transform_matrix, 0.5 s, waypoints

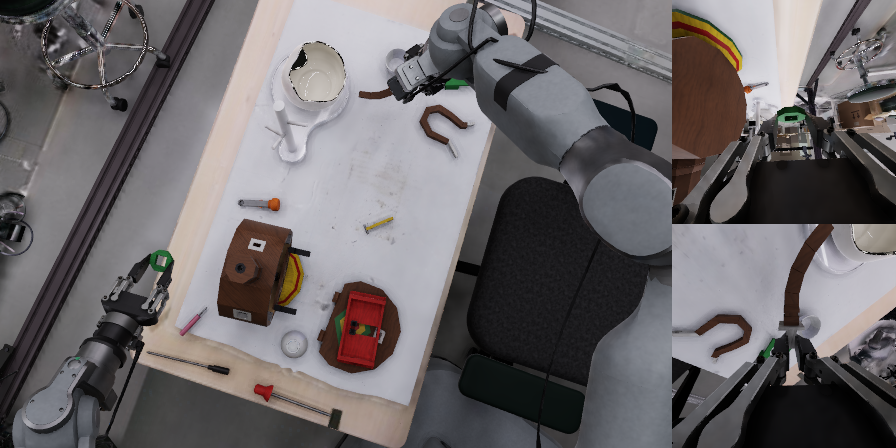R 540 -666 92, 24 -19 -95, 92 -28 29, 12. L 670 -83 163, 31 -76 -57, 92 39 -2, 37. Camera 399 -233 1037, 8 -11 -99, -78 -62 1
right matrix: 0.318 0.917 0.240 0.540 0.942 -0.277 -0.187 -0.666 -0.105 0.286 -0.953 0.092; gripper: 0.012
left matrix: -0.238 0.920 0.312 0.670 0.519 0.392 -0.760 -0.083 -0.821 -0.019 -0.571 0.163; gripper: 0.037

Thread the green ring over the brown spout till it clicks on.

right matrix: 0.310 0.904 0.295 0.548 0.944 -0.255 -0.209 -0.676 -0.114 0.343 -0.932 0.102; gripper: 0.000
left matrix: -0.239 0.914 0.329 0.674 0.483 0.406 -0.776 -0.080 -0.842 -0.027 -0.538 0.193; gripper: 0.000
